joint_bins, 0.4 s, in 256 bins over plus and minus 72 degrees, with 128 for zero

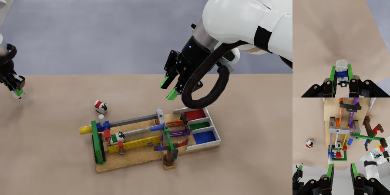R joints 1 7 27 -102 32 109 88, 487 -22 232, -21 51 -84, -93 -38 1, 40. L joints -140 -24 145 -100 15 120 -152, 641 504 58, 0 0 -100, 44 90 0, 26. Camera -13 47 836, 62 -1 -79, -2 -100 0

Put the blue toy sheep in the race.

128 128 128 128 128 128 128 116 128 130 127 130 127 125 129 0
